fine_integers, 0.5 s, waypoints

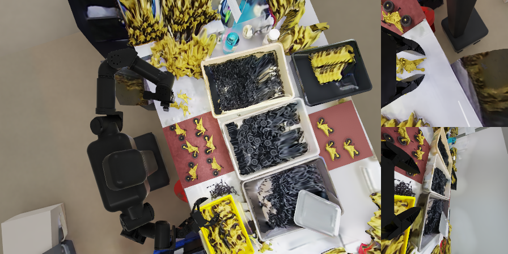R 370 -335 195, 93 26 -26, 27 -96 0, 94. L 306 296 11, 0 0 -100, 49 87 0, 58. Camera 343 -13 1511, 3 8 -100, 94 -34 0
37033,-33516,19468,-23514,-3239,-18017,9437,30604,29643,1055,7996,30367,22,5796

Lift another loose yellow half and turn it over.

37033,-33516,19468,-23514,-3239,-18017,9440,30568,29581,312,8010,30374,8,3290
